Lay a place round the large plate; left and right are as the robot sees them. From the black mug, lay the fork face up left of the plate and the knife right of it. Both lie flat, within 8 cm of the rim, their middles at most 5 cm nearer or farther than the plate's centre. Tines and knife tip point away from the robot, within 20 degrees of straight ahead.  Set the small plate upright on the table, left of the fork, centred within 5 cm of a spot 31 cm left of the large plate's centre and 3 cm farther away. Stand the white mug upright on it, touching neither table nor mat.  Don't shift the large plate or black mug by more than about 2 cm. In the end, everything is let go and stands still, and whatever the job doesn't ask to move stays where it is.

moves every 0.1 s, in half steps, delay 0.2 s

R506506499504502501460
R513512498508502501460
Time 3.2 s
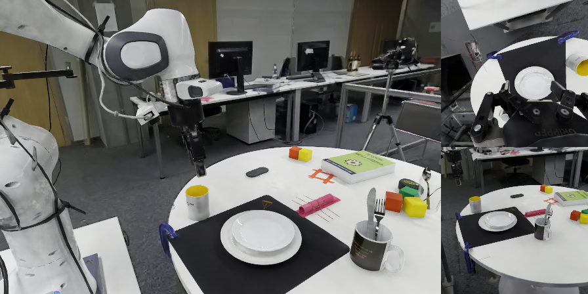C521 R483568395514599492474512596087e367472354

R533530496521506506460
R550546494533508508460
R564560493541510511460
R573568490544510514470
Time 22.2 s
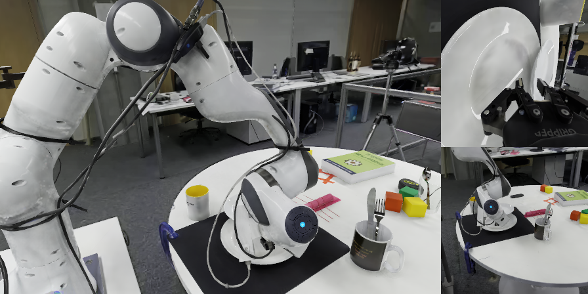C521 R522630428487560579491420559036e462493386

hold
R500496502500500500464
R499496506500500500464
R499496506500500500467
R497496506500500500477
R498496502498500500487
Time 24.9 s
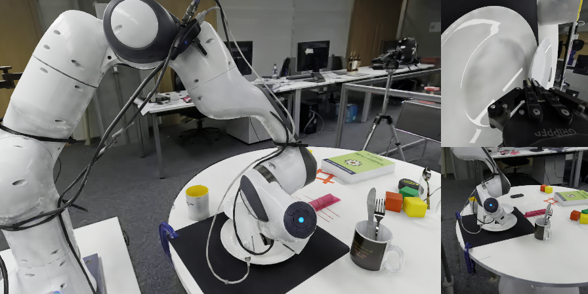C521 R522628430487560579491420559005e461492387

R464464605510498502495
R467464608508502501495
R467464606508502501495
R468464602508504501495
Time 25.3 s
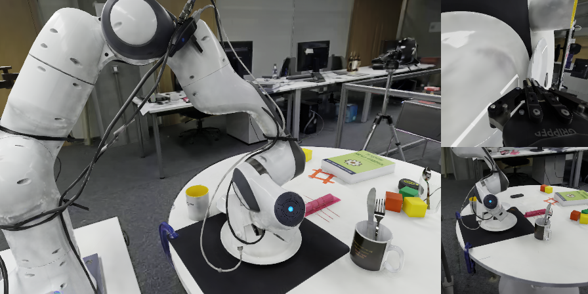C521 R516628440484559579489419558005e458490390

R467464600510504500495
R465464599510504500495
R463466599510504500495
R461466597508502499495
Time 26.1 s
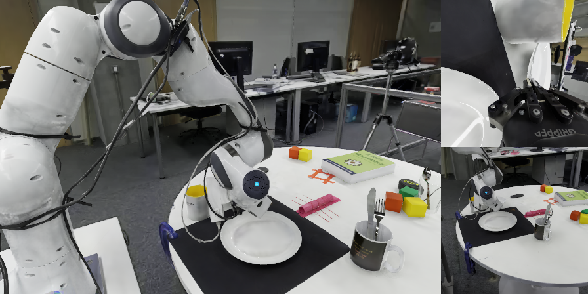C521 R500628467484560579490420559005e452489398

R491492549511502498495
R496498546511502498495
R499506540511502498495
R504510535511502498495
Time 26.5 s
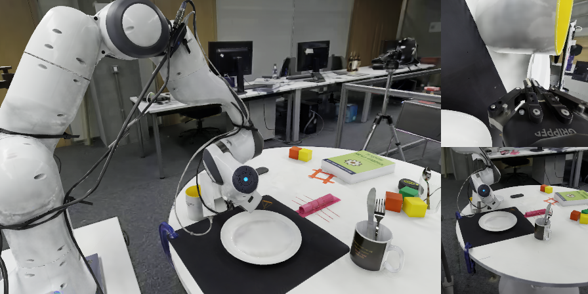C521 R496629472484560579491420559005e450489401

R511510532511500498495
R515504531511500498495
R519502532511500498495
R519502532511500498495
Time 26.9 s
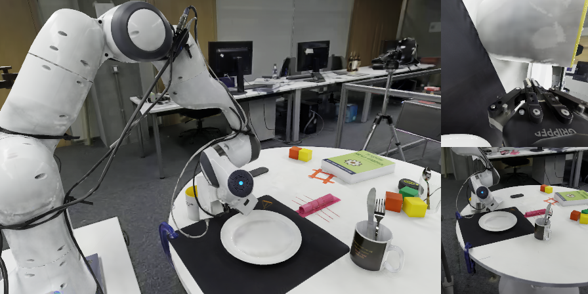C521 R494633473484560579491420559005e451491402

R519506532511500498495
R519506532511500498495
R519508532511500498495
R517504529511500498495
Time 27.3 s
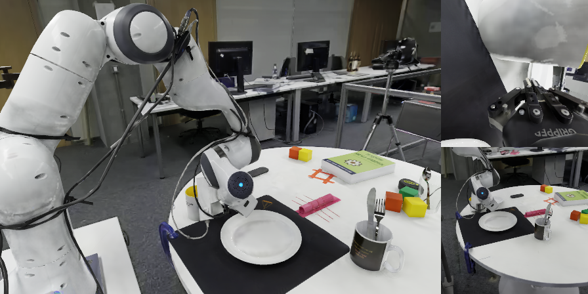C521 R494634474484560579491420559005e452492403

R517500529511500498495
R517496529511500498495
R517496529511500498495
R517496529511500498495
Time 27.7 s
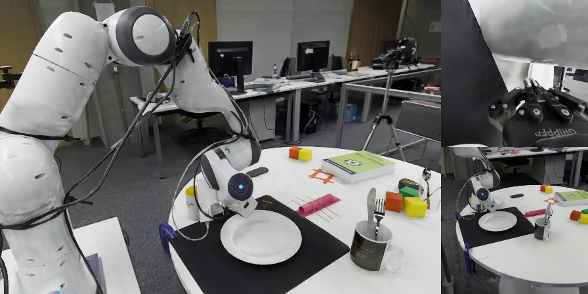C521 R494635474485560579491420559005e452493403

R516496525511500498495
R515494517508500499495
R511492508506502499495
R508490503
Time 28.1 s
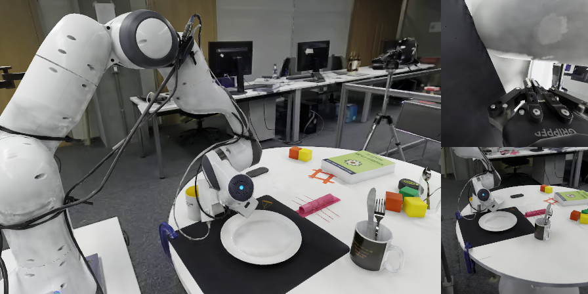C521 R495636477485558580490419557005e453494404

R502490500
R498490500
R496492501
R496492499
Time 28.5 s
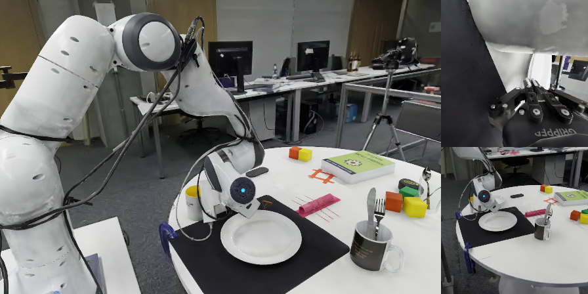C521 R497636478486556581490417556005e455495404

R496492499
R496492497
R498494498
R496494497
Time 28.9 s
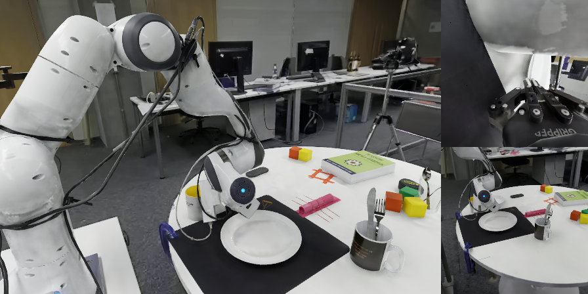C521 R496636478486556581490417555005e455495403

R496496497
R496496497
R495498495
R496500497
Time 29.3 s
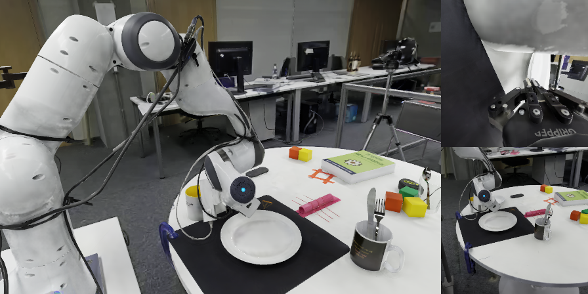C521 R497635478486556582490417555005e454495403

R496500497
hold
hold
hold
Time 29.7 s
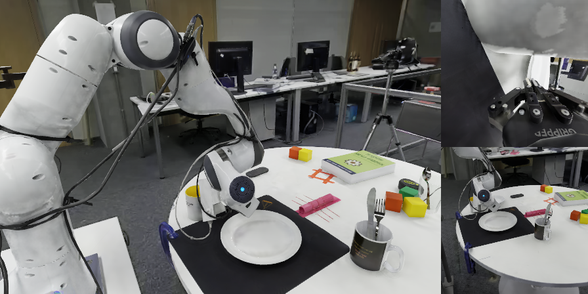C521 R496634478486556582490417555005e454494403

hold
R500502500500500502521
R500502500500500502521
R500502500500500502520
R500502500500500502511
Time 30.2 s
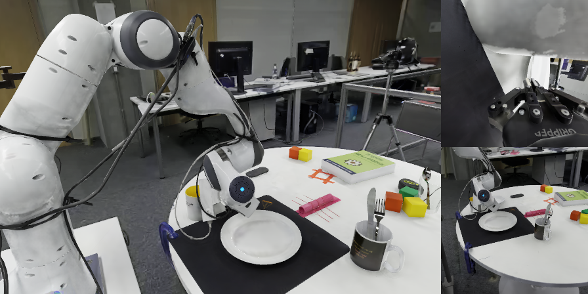C521 R496634478486556582490417555010e454494403

R500502498
R501502496
R503488480
R506476466
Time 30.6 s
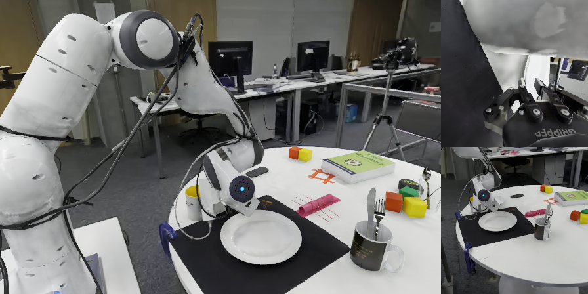C521 R496634478486556582490417555026e454494403

R520454455495494491500
R531436449493490485500
R550412446488484474500
R562396446484480465500
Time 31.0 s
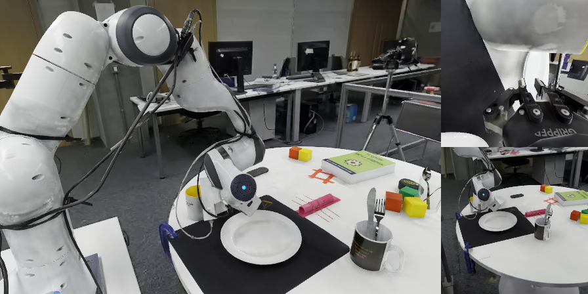C521 R498631475486557581489418556026e453491401

R564400446482480462500
R561410450482482464500
R556428449481484466500
R556442447483484469500
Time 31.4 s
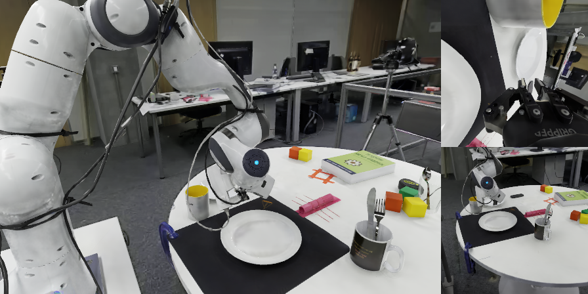C521 R508617468489563577471424558026e447483395

R558454445483484471500
R565460442482484473500
R571468441484484473500
R579472443486486473500
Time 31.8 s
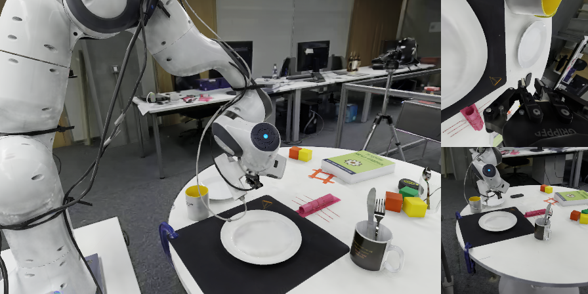C521 R516606462494569572456433560026e442478390

R586478440488486474500
R588484438488486474500
R590488436488486476500
R590492436488486476500
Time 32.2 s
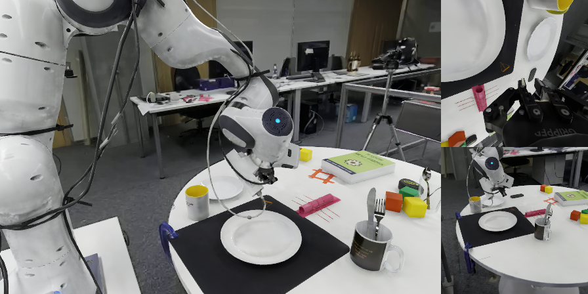C521 R526600453498573568446442561026e441476388

R592494439488484478500
R592496439490484478500
R594500439490484478500
R594502439489482480500
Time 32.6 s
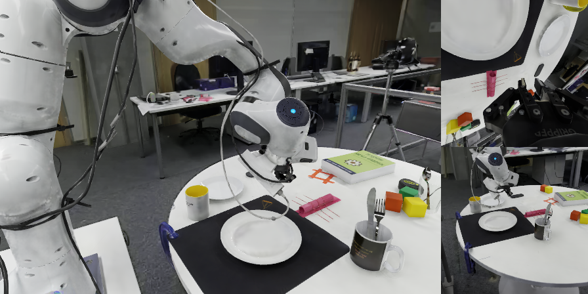C521 R537596444503576565438451561026e442476385

R594504439489482480500
R595504441489482480500
R595504441489482480500
R595504441489482480500
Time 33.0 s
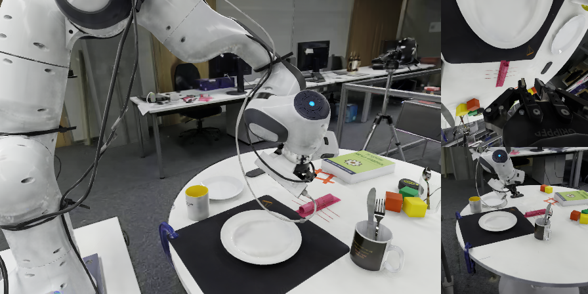C521 R548593435508578562431460560026e445478384

R596504439487482480500
R596504439487482480500
R596504439487482480500
R598504440489482480500
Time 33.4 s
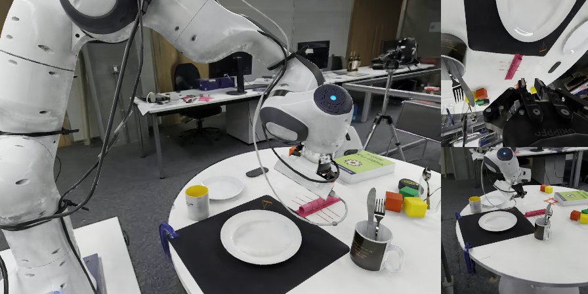C521 R560591426513579559425469558026e449480382

R598504440489482480500
R598506438487482480500
R598506438487482482500
R596506437487480482500
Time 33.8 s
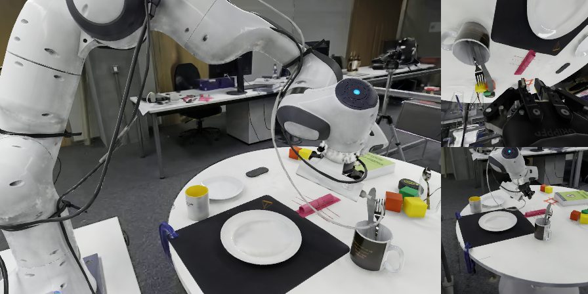C521 R572588417518580557420479556026e453483381

R598506440487480482500
R595506441487482482500
R575512456488484486500
R569520465490484486500
